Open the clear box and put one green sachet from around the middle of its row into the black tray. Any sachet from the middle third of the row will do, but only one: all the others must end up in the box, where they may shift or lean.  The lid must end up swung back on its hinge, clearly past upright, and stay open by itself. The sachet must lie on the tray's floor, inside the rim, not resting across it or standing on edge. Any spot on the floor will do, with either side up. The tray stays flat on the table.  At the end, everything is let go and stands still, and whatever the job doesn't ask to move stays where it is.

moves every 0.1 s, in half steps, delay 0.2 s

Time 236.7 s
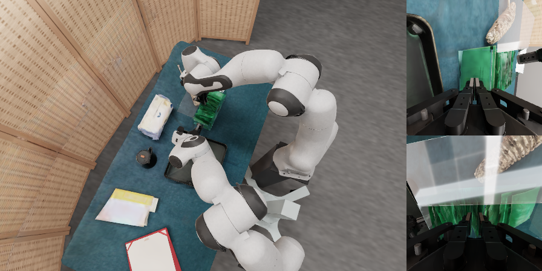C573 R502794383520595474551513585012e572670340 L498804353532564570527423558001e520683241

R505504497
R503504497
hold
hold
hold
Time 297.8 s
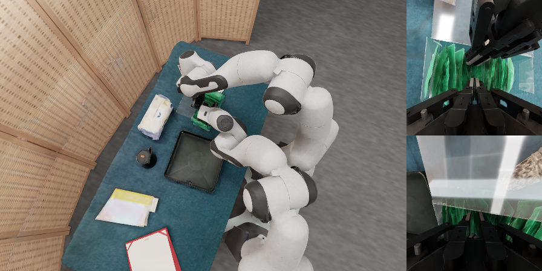C573 R497798374517592464540527588012e569673342 L508796371483585550535458584001e557683257

R501502496 L503494485
R501502496 L503494485
R501502496 L503494485
R501502496 L503494485
R501502496 L503494485
R502500498498500500494 L503494485
R504500499498500500494 L501494485
R504500501 L503494485
R506500499 L503494485
R506502499 L503494487
R504504499 L503494487
R504504499 L503494487
R504506499 L503494487
R504506499 L503494487
R504506499 L503492487
R504506499 L503494487
R504506499 L503492487
R504506499 L503492487
R504506499 L503494487
R504506499 L503492487
R504506499 L503492487
R504506499500500498493 L503494487
R504506499500498498493 L503494487
R504506499500498498494 L503492487
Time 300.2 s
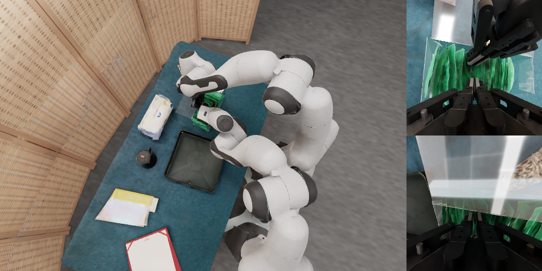C573 R497798374517592463540528587006e569673342 L508796370483585550535458584001e557683257

R504506499 L503492487
R504506499 L503492487
R504506499 L503494487
R504506499 L503492487
R504506499 L503492487
R504506499 L503492487
R504506499 L503492487
R504506499 L503494487
R504506499 L503494487
R504506499 L503494487
R504506499 L503492487
R504506499 L503492487
R504506499 L503494487
R504506499 L503494487
R504504499 L504488491
R504504499 L505482493
R504502499 L507468492
R504500499 L509454494
R504498499 L511432485
R502496500 L518412480
R504494499 L520396461
R504490501 L521392444
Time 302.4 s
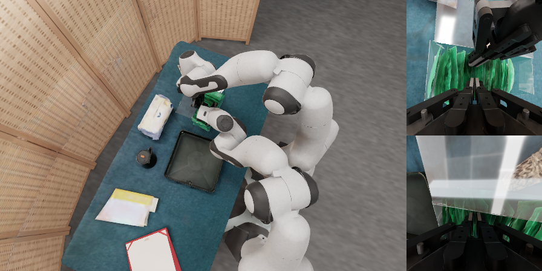C573 R497798374517592463540528587005e569673342 L507794369482585550536459584001e558681256

R504490501 L519412447
R505486503 L514426432499498494499
R505482503 L511436418499498494499
R505480503 L510446424499498494499
R507474505 L505448417
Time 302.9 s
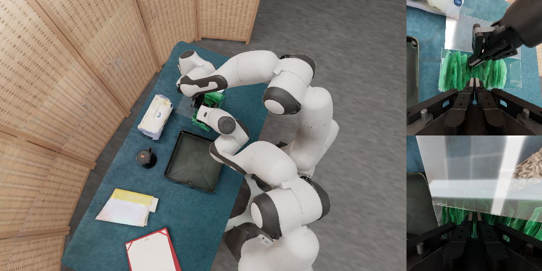C573 R497798374517592463540528587005e569673342 L507782362482585550536458583001e560672247

R508468507 L501452418
R510466506 L501456430
R510462508 L498460435
R512460508 L496464444
R514458507 L495466450
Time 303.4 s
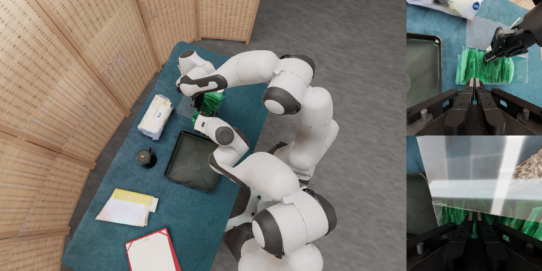C573 R496798374517592463540528587005e569673342 L505778349483586548534459585001e559665237

R516458509 L497468460
R518454508 L503468475
R519452510 L505470487
R519450510 L507470496
R519450510 L508472500
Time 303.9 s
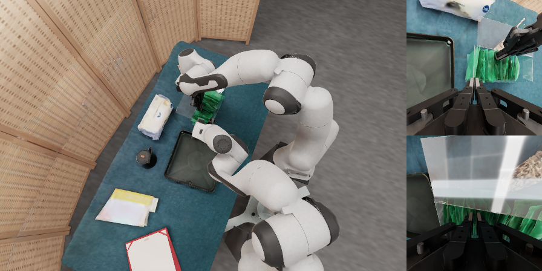C573 R496796375517592463540528587005e570673342 L503777341483586548534460585001e558662232

R521450510 L509472502
R521450512 L507474503
R521454510 L506476501
R520460508 L506482499
R520466506 L503492497
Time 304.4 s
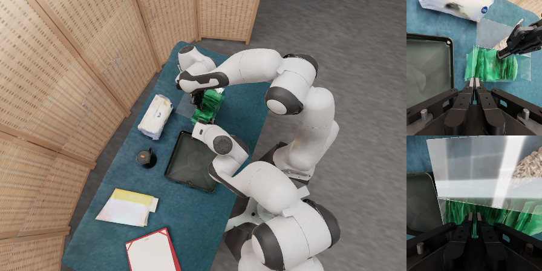C573 R496792376516591463540528587005e571672342 L504775341483586549535459584001e558661230

R520470506
R520470506
R518474506 L500504502
R514480507 L498504502
R509490504 L499502504
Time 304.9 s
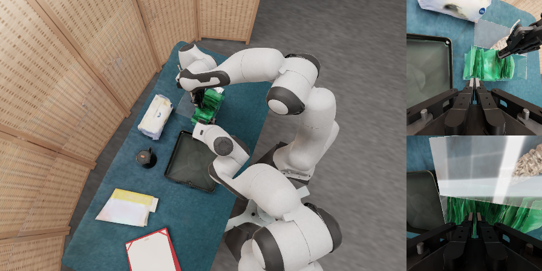C573 R497789376517591463540528587005e572671341 L504773341484585550535458584001e558660228

R507500503 L499502504
R504506501 L499502504
R502508500 L499502504
R502508498 L498502502
R500508498 L498502502
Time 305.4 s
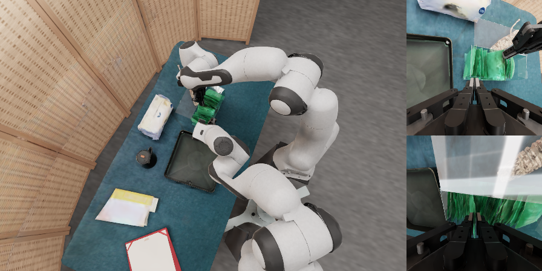C573 R498786377518591463540527587005e573669340 L505773341484585550535458584001e558660228

R500508498 L498502502
R498506500 L498502502
R498506500 L498502502
R496504501 L498502502
R496504501 L499502504
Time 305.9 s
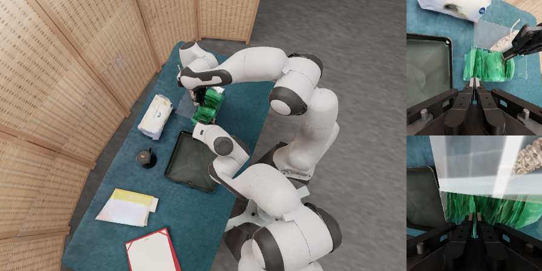C573 R499787377518591463540528588005e573670340 L505773341484585550535458584001e558660228

R497502503 L499500504
R497502503 L499500504
R497502503 L499498504
R497502503 L498498502
R497500503
hold
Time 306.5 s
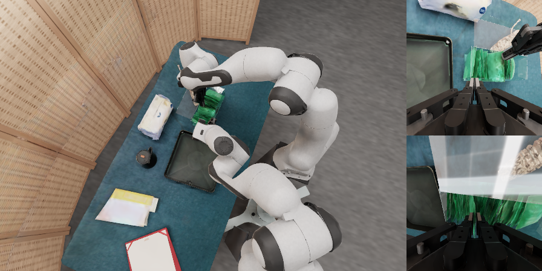C573 R499787377518591463540528588005e573670341 L505773341484585550535458584001e558660228

hold
hold
hold
R501484504 L494494471496502499540
R504470507 L490488443491504498540
R504454509 L490482414489504496540
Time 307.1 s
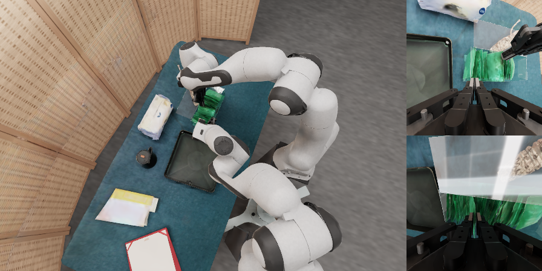C573 R499788377518591463540527588005e573670340 L504773341483585550535458584002e557660228

R506456507 L501484420490504492540
R510448506 L509478408490504490540
R513442505 L515476399489506488540
R513438505 L515474388487506488540
R513448503 L517478408491504488540
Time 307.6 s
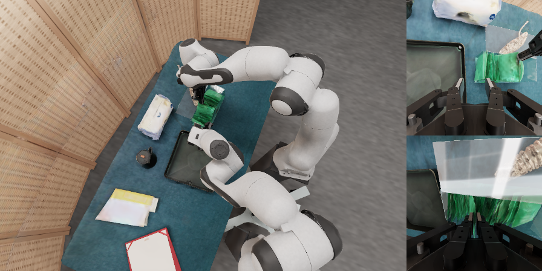C573 R498783379517592465540527588005e574669340 L499771332482588545536464586041e556658221

R513446503 L516476404491504488532
R515446503 L513476399490506490524
R515440505 L508474388488506490516
R515450505 L511476408490506492507
R513456493492500500495 L512474405492506490500
